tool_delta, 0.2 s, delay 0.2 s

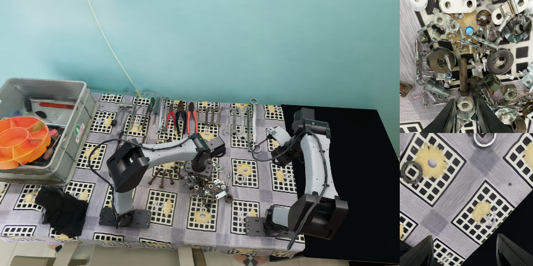R 316 793 384, -10 99 12, 82 1 58, 57. L 6 916 363, 1 100 0, 97 -1 -24, 20. Camera 977, 1 85 53, 100 -1 0

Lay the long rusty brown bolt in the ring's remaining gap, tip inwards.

R500500500500500500501 L499499507502499500499
